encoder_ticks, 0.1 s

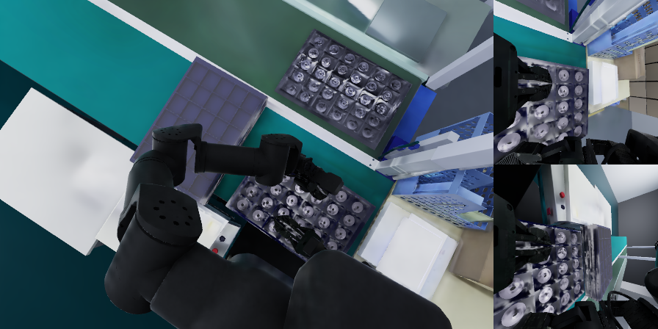R joints 3 -47 65 -105 -3 2 15, 127 26 57, 9 82 -57, 99 -11 0, 6. L joints -26 33 -68 -101 5 32 -36, 288 -66 64, -2 -65 -76, -100 5 -1, 5. Camera 139 158 1024, 10 6 -99, 53 -85 0
2077,1517,2784,853,2010,2070,2218,6,1749,2418,1269,902,2101,2408,1643,5

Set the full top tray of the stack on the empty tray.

2074,1527,2785,869,2008,2065,2224,0,1749,2414,1269,923,2102,2394,1640,0
